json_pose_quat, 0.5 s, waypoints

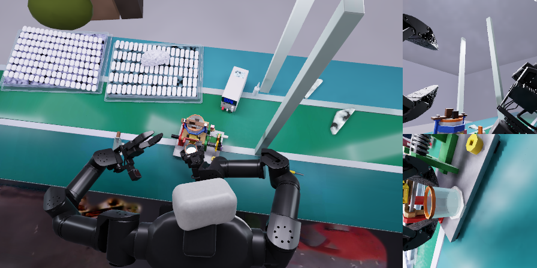R 434 75 66, 60 22 -77, -34 94 0, 63. L 426 207 317, 45 -80 39, 23 -32 -92, 75. Camera 49 -5 1389, 34 2 -94, 5 -100 0
{"right": {"position": [0.434, 0.075, 0.066], "rotation": [0.336, -0.164, 0.926, 0.058], "gripper": 0.063}, "left": {"position": [0.426, 0.207, 0.317], "rotation": [0.227, -0.129, 0.538, -0.802], "gripper": 0.075}}

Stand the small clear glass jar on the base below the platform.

{"right": {"position": [0.434, 0.076, 0.063], "rotation": [0.339, -0.164, 0.925, 0.058], "gripper": 0.022}, "left": {"rotation": [0.227, -0.130, 0.538, -0.801], "gripper": 0.076}}
